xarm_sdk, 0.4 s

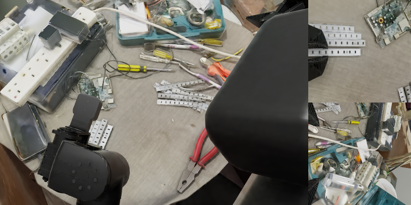R 271 -451 181, 77 29 -57, 37 -93 3, 95. L 373 56 21, 11 -32 -94, -95 -30 0, 16. Camera 114 161 821, 25 -35 -90, -81 -59 0
right.set_servo_cartesian([271.0, -451.3, 180.5, 177.5, -54.9, 23.7])
right.set_gripper_position(850)
left.set_servo_cartesian([373.3, 55.6, 21.1, -179.7, -19.7, -72.5])
left.set_gripper_position(140)

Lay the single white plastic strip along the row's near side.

left.set_servo_cartesian([372.5, 55.9, 20.0, -179.9, -19.6, -72.6])
left.set_gripper_position(495)
